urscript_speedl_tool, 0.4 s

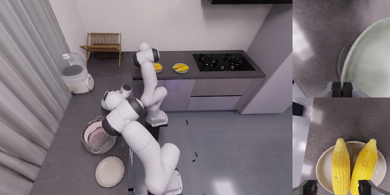R 62 999 1471, 34 93 13, -35 0 94, 52. L -229 1005 827, -30 94 16, -83 -34 44, 3. Camera 1119, 0 74 68, 100 0 0

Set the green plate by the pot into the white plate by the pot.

speedl(in_tool([-0.065, -0.092, -0.184, 0.16, -0.52, 0.27]), a=5) # right
rq_move(79) # right
speedl(in_tool([0.138, 0.005, -0.210, -0.02, -0.10, 0.28]), a=5) # left
rq_move(255) # left
